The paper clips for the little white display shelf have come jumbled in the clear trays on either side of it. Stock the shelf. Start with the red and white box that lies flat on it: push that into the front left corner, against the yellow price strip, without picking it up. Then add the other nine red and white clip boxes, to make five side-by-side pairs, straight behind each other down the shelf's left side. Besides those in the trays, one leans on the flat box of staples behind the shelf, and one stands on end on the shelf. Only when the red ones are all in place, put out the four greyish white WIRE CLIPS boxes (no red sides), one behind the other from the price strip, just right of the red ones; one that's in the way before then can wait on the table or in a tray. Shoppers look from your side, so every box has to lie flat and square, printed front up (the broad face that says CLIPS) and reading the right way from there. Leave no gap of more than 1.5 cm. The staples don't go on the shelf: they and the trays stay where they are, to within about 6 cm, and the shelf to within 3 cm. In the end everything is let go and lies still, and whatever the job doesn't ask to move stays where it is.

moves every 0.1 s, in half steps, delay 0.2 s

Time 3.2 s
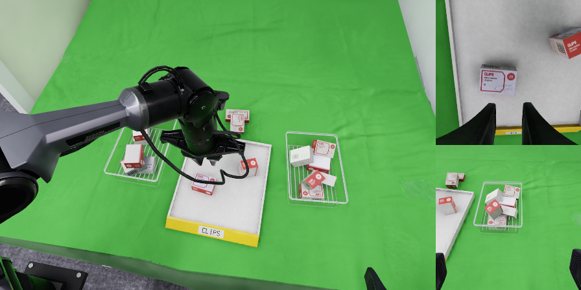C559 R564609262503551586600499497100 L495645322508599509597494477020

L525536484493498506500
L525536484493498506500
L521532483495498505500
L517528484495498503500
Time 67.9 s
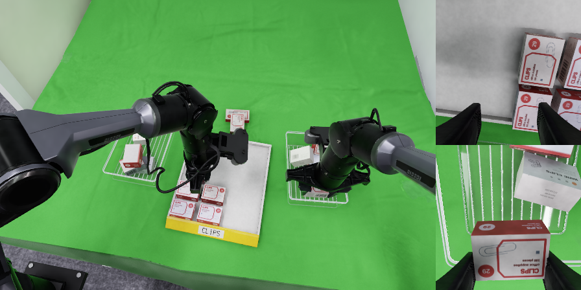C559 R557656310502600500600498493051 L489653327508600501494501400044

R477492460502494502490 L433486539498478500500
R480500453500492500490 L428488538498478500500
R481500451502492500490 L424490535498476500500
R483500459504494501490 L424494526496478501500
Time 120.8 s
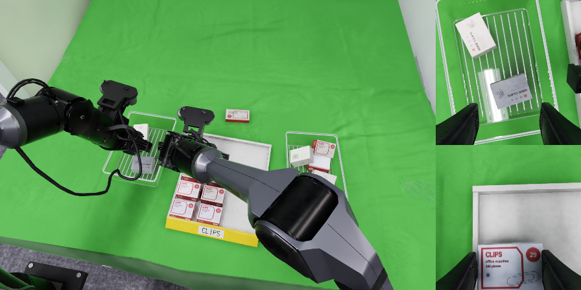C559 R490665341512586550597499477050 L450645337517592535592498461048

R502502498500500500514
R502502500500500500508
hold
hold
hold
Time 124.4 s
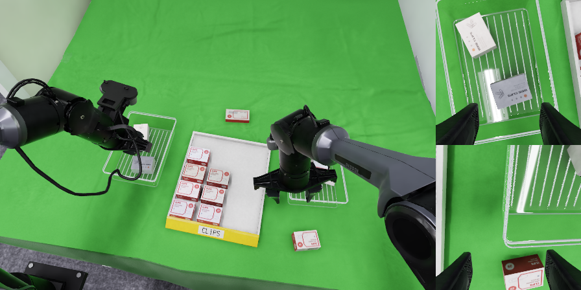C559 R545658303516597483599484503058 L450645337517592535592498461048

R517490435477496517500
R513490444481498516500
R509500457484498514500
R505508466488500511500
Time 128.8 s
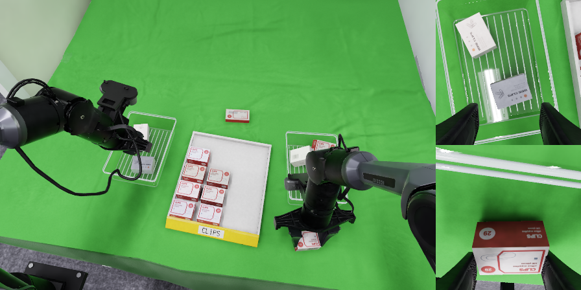C559 R550669284502594465600501507051 L450645337517592535592498461048

R500476500
R500454500
R500436500
R500428502
R499426504
R499426504
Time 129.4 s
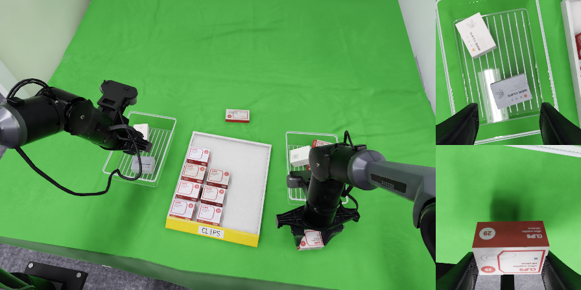C559 R550663284502594465600501507051 L450645337517592535592498461048

R501448504501456514490
R500468502500412531490
R500484502499376545490
R499490504500362549490
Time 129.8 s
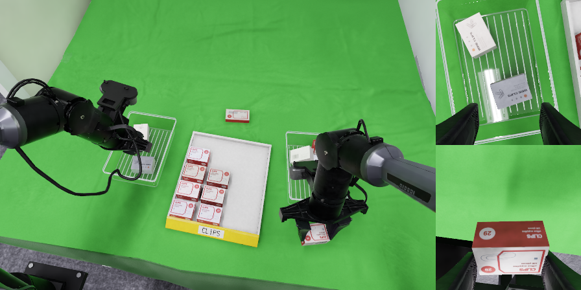C559 R550654284501594465599504516051 L450645337517592535592498461048

R499490504501360551490
R499490506501360551490
R497492507501360553490
R497492507501360553490
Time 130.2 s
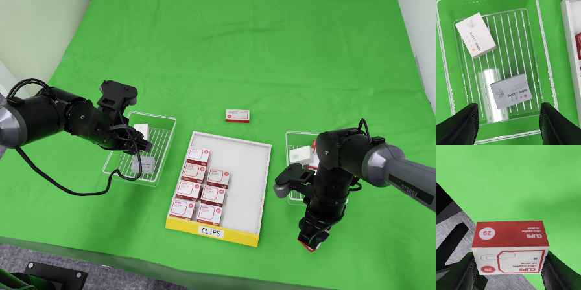C559 R551654285502594465550530581051 L450645337517592535592498461048

R497492507501360553490
R497494507503360553490
R489490537511396534490
R483486565522432516490
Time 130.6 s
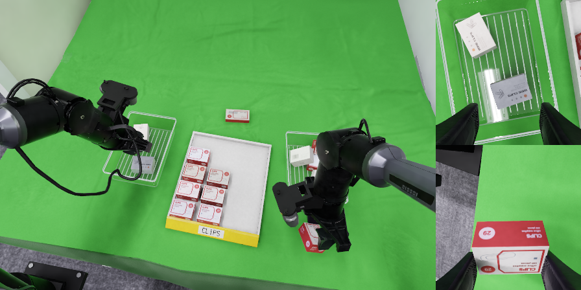C559 R550654286501593464470534589051 L450645337517592535592498461048

R482484569524466505490
R479486576526474499490
R478488580526474497490
R481490574523476495490
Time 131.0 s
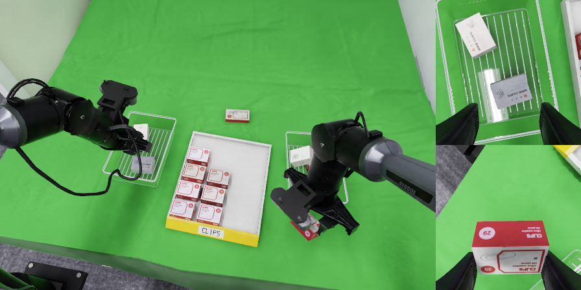C559 R547653294501597474445523580051 L450645337517592535592498461048

R475490577523474495490
R470490580525470495490
R470490572523472495490
R464490573523472495490
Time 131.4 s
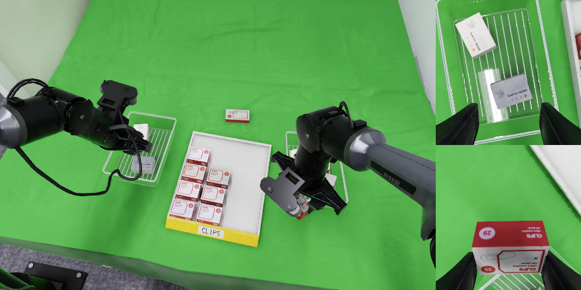C559 R542651305505599486436514576051 L450645337517592535592498461048

R459490576525470495490
R464492569522474495490
R458494570523472495490
R450494572523468493490
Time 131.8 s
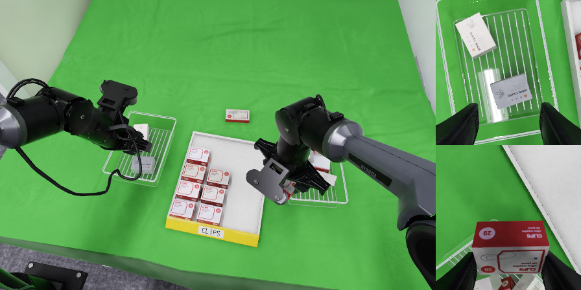C559 R535651317508600501426506567051 L450645337517592535592498461048

R454494563521470493490
R448498562521470493490
R440500562521468493490
R444500555519470494490
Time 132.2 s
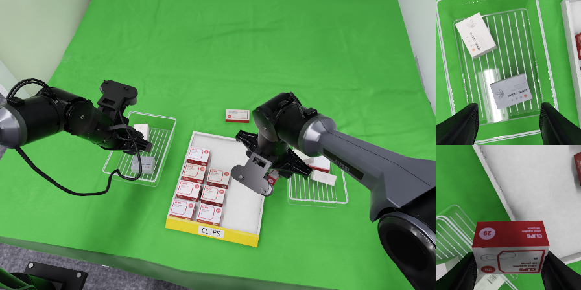C559 R529651324510599510418502558051 L450645337517592535592498461048

R439504552521468493490
R439506550519468494490
R439508548519470494490
R458502535513478495490
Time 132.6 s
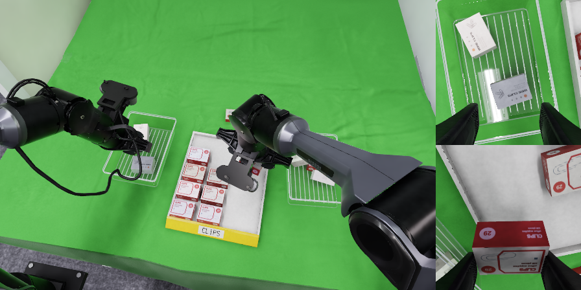C559 R519653331510597520411500545051 L450645337517592535592498461048

R465500526511480496490
R468502523509482496490
R466502522511482496490
R468502521509484496490
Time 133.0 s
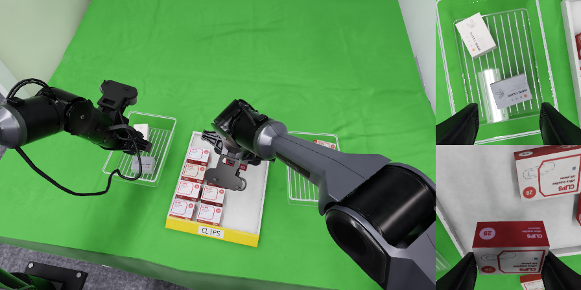C559 R512656335510596526406500535051 L450645337517592535592498461048

R474498520510486498490
R477498519508486498490
R479496519508486498490
R477496519507486496490
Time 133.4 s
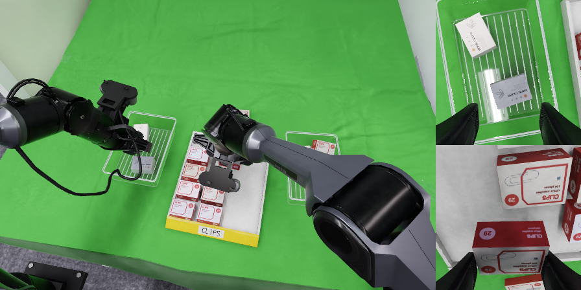C559 R508658336509595529405500530051 L450645337517592535592498461048

R477496519509488496490
R481494516508490498490
R487492515506492499490
R493490514506494499490
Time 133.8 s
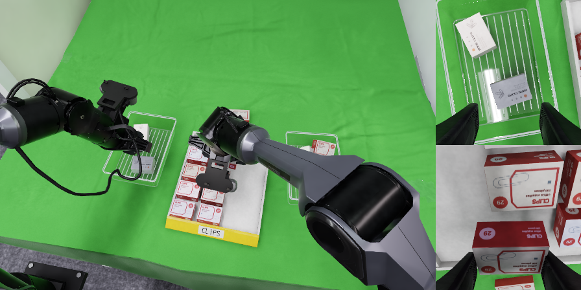C559 R505659337509595531403501525051 L450645337517592535592498461048

R493490514506494499490
R494490511506496499490
R494490511506496499490
R494492509
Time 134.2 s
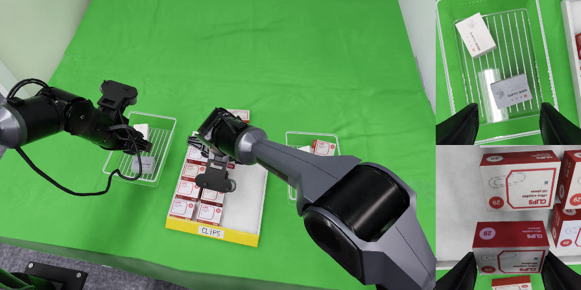C559 R505659337509595531403501525051 L450645337517592535592498461048

R495494507
R498496502
hold
hold
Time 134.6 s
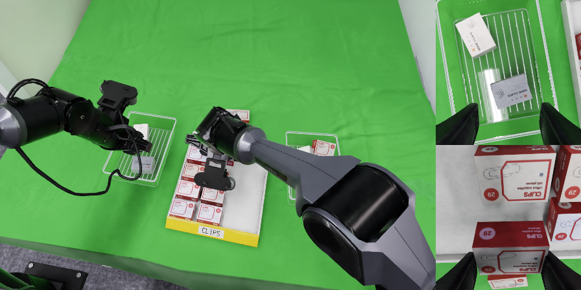C559 R504658338509594533403501523051 L450645337517592535592498461048

hold
R498512502498498502490
R495524505
R497532503
R498532500496500501490
R502528500
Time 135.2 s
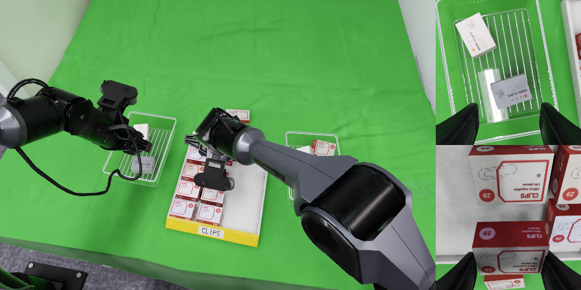C559 R503660339508594534402500522051 L450645337517592535592498461048

R504518499
R502516498
R502518498
R501520496
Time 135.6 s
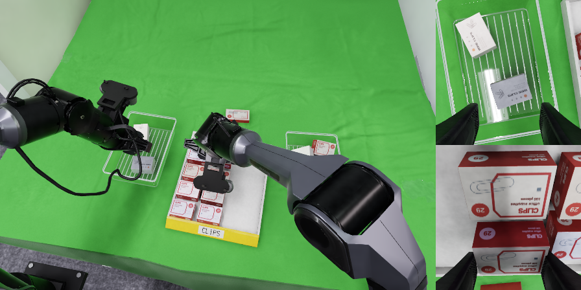C559 R503663339508594533402500521051 L450645337517592535592498461048

R503524495
R505518495
R507514494
R507510494
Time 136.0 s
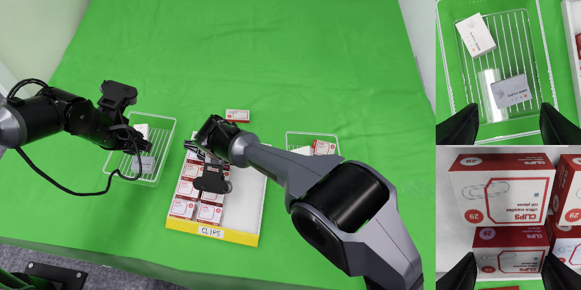C559 R502665339507594533402500521051 L450645337517592535592498461048

R507510494
R507508494
R505504497
hold
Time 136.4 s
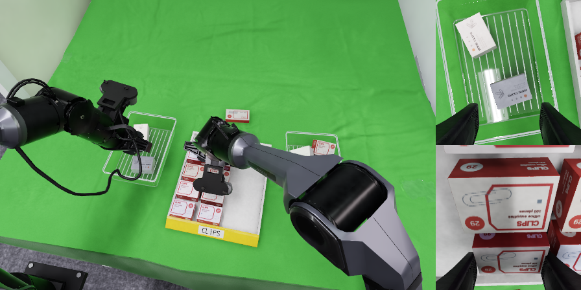C559 R503666339507594533402500522051 L450645337517592535592498461048

hold
hold
R502502498500500500514
R502502498500500500508
hold
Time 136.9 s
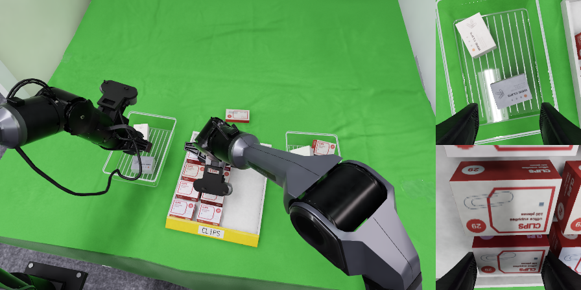C559 R503667339507594533402500522054 L450645337517592535592498461048

R498496502
R497496503
R498496502
R498496502
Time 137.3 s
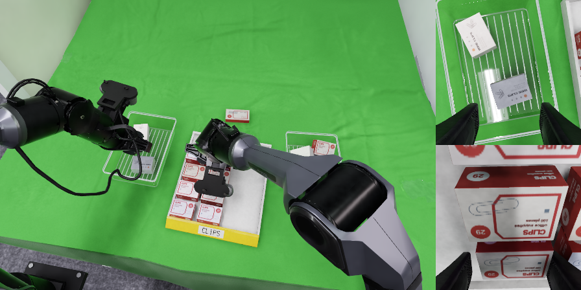C559 R503667338508594532402501522059 L450645337517592535592498461048

R498478500
R497458497
R496442493
R496434491
R494452491502542518500
R494472493505586534500
R494488493508622547500
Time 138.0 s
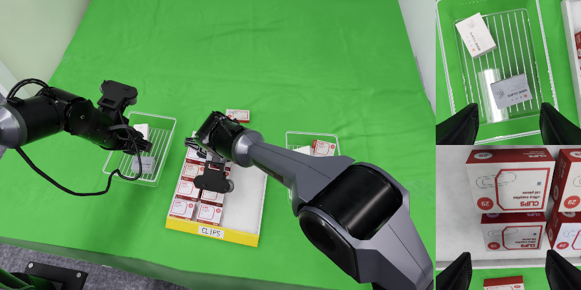C559 R503659338508594534403499525059 L450645337517592535592498461048

R495492495509634551500
R493492497509636551500
R496492499511636551500
R526490507501598535500
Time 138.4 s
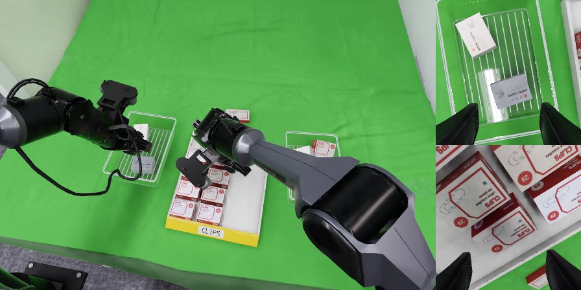C559 R504658338507594533438478575059 L450645337517592535592498461048

R554492515492558520500
R569490518484526512500
R579488518482518512500
R579486514480512512500
